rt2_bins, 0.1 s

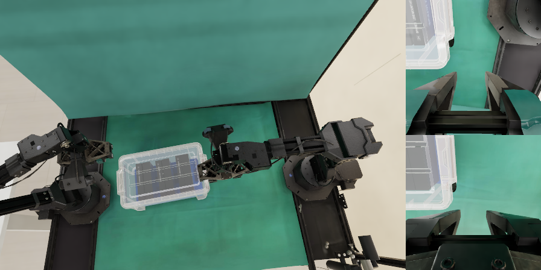R -14 -83 240, -1 0 -100, 8 -100 0, 34. L 76 324 241, -1 2 -100, -9 100 2, 33. Camera -181 -14 985, 39 -3 -92, -10 -100 -1

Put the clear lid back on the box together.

1 128 128 128 128 128 128 128 128 128 128 128 128 128 129
